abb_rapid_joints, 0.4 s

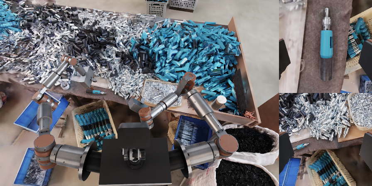R joints -2 99 14 -110 35 121 139, 356 -13 267, 80 19 -57, -21 -80 -56, 72. L joints -149 -55 140 -63 106 -89 -114, 584 338 125, -3 -26 -96, -99 12 0, 72. Camera -149 -18 1222, 51 -1 -86, -2 -100 0
T_ROB_R: MoveAbsJ [-2.3,99.4,14.1,-110.3,34.6,120.6,138.5], vmax, fine, tool0;
T_ROB_R: g_MoveTo 72.0;
T_ROB_L: MoveAbsJ [-149.3,-55.3,139.9,-63.2,106.1,-89.0,-114.1], vmax, fine, tool0;
T_ROB_L: g_MoveTo 71.7;

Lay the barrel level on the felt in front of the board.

Stop;
